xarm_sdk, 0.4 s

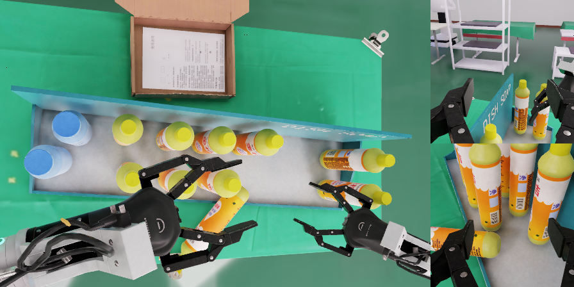R 359 -188 212, 44 82 -37, 88 -47 0, 75. L 412 23 448, 22 -98 0, -98 -22 -1, 75. Camera 464 180 889, 2 -26 -96, -3 -96 26
right.set_servo_cartesian([358.8, -188.3, 211.6, 179.3, -68.2, 62.6])
right.set_gripper_position(590)
left.set_servo_cartesian([411.8, 23.4, 447.6, -95.5, -89.6, -161.7])
left.set_gripper_position(595)

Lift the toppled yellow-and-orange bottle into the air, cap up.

right.set_servo_cartesian([354.9, -178.0, 205.1, 180.9, -69.8, 61.2])
right.set_gripper_position(597)
left.set_servo_cartesian([411.8, 23.4, 447.5, -107.0, -89.6, -150.1])
left.set_gripper_position(601)
